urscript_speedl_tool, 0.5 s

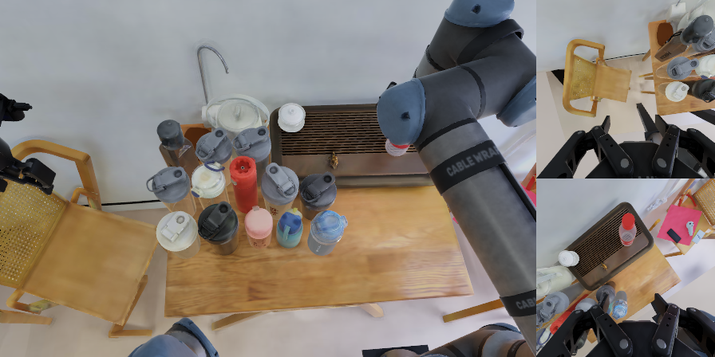R 284 648 433, -1 100 0, 83 0 -55, 87. L -458 642 301, -1 100 0, 100 1 -7, 87. Camera 997, 0 89 45, 100 0 0

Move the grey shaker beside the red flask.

speedl(in_tool([-0.071, 0.215, -0.013, -0.01, 0.01, -0.42]), a=5) # right
rq_move(0) # right
speedl(in_tool([0.000, 0.000, 0.000, 0.00, 0.00, 0.00]), a=5) # left
rq_move(0) # left
